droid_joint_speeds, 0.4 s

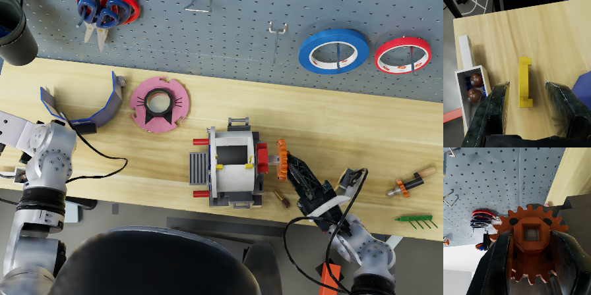R joints -7 -26 -4 24 92 48 28, 257 -123 113, 76 63 -13, -15 -2 -99, 30. L joints -21 28 6 22 -72 3 68, 239 363 77, 12 62 -78, 98 -18 1, 32. Camera 105 -19 811, 23 3 -97, 14 -99 0

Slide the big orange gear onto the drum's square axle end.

[0.05, 0.09, 0.01, -0.12, 0.00, -0.05, -0.10, 1.00, 0.00, 0.00, 0.00, 0.00, 0.00, 0.00, 0.00, 0.61]
